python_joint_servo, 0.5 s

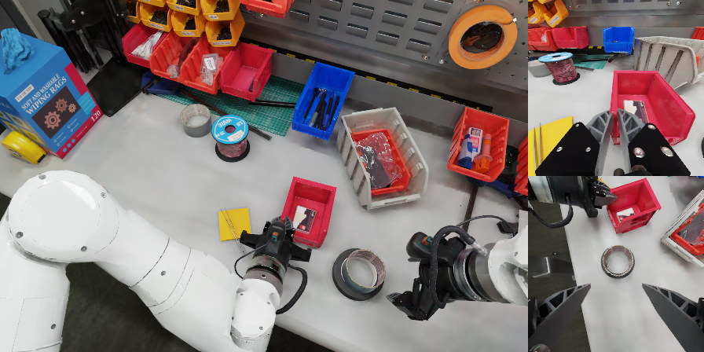R joints -117 38 117 -99 64 35 62, 419 -229 151, 11 30 -95, 94 -34 1, 82. L joints -19 -76 40 -120 -124 -39 79, 498 22 57, 88 2 -47, 3 -100 0, 3. Camera 193 -34 772, 48 16 -86, 32 -95 0
right.servo_j([-2.038, 0.666, 2.043, -1.720, 1.110, 0.616, 1.077])
right.gripper.move(0.082)
left.servo_j([-0.324, -1.327, 0.694, -2.091, -2.162, -0.675, 1.383])
left.gripper.move(0.003)

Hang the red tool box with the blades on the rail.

right.gripper.move(0.083)
left.servo_j([-0.472, -1.055, 0.712, -2.156, -2.213, -0.454, 1.162])
left.gripper.move(0.000)
